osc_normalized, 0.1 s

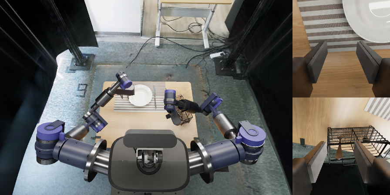R 296 -194 214, 22 -27 -94, 93 34 12, 38. L 477 176 133, 0 0 -100, -9 -100 0, 40. Camera -130 15 1315, 46 0 -89, 1 -100 1

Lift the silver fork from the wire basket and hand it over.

[-0.002, -0.001, 0.000, -0.001, 0.003, 0.005, 0.15, 0.000, 0.000, 0.000, 0.000, 0.000, 0.000, 0.13]
